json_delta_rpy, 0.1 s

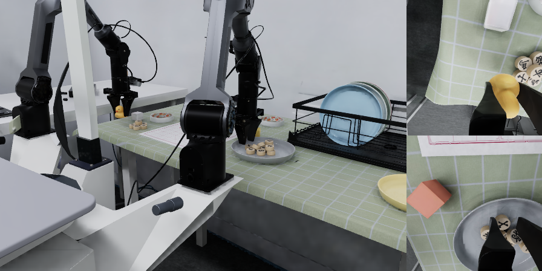R 347 -204 37, -1 -1 -100, 98 -18 -1, 36. L 320 291 55, -1 1 -100, 8 -100 -1, 38. Camera -567 -676 372, 79 54 -30, 57 -82 0

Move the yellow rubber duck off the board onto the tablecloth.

{"right": {"grip": 0.35}, "left": {"position": {"x": 0.4, "y": 6.6, "z": -1.7}, "grip": 0.31}}
